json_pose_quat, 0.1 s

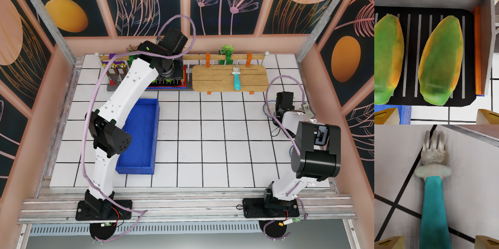R 319 -447 41, 25 -59 -77, -92 -39 0, 48. L 441 64 252, 55 0 -84, 1 -100 1, 48. Camera -164 1 945, 48 0 -88, -1 -100 0
{"right": {"position": [0.319, -0.447, 0.041], "rotation": [0.188, 0.784, -0.519, 0.284], "gripper": 0.048}, "left": {"position": [0.441, 0.064, 0.252], "rotation": [0.004, 0.958, 0.008, 0.287], "gripper": 0.048}}

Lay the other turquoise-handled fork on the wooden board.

{"right": {"position": [0.332, -0.452, 0.030], "rotation": [0.169, 0.797, -0.499, 0.297]}, "left": {"rotation": [0.004, 0.958, 0.008, 0.286], "gripper": 0.049}}
